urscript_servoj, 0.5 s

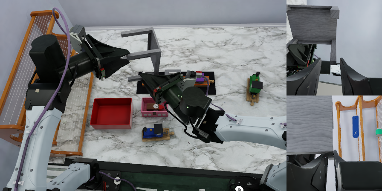R joints 61 89 47 47 22 93, 270 102 280, 78 62 6, -2 13 -99, 12. L joints -1 58 68 -22 51 -78, 262 145 389, 61 -78 -14, 6 -14 99, 34. Camera -128 5 865, 49 14 -86, 8 -99 -12
servoj([1.0563, 1.5527, 0.8252, 0.8206, 0.3924, 1.6273]) # right
rq_move(219) # right
servoj([-0.0252, 1.0170, 1.1811, -0.3869, 0.8880, -1.3532]) # left
rq_move(153) # left

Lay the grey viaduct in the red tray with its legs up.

rq_move(255) # right
servoj([-0.1289, 1.0426, 1.1642, -0.2909, 0.7758, -1.4033]) # left
rq_move(155) # left
